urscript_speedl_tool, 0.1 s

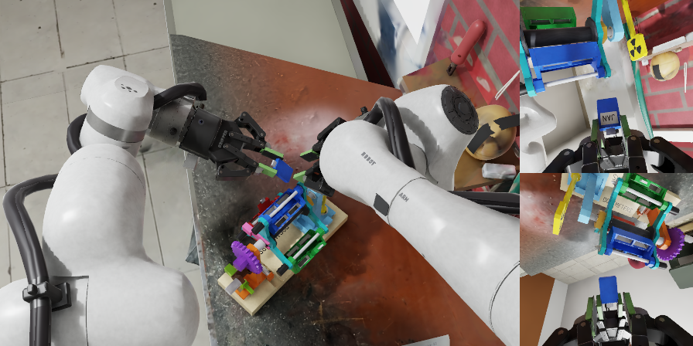R 79 892 547, -51 82 26, -29 12 -95, 37. L 23 915 568, 91 32 -28, 33 -13 94, 27. Camera 1208, 0 86 51, 100 0 0

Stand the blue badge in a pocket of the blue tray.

speedl(in_tool([0.000, 0.000, 0.000, 0.00, 0.00, 0.00]), a=5) # right
rq_move(146) # right
speedl(in_tool([0.004, -0.008, -0.001, 0.22, 0.20, 0.06]), a=5) # left
rq_move(255) # left
